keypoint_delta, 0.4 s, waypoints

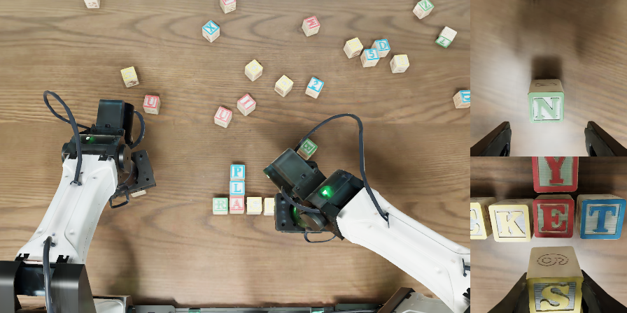R 135 833 160, -9 99 8, 100 9 1, 30. L -177 834 229, 0 99 11, 95 -3 30, 50. Camera 900, 3 95 32, 100 -3 0

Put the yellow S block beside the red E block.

R496513502523503487492498487 L500525510503503483494499480
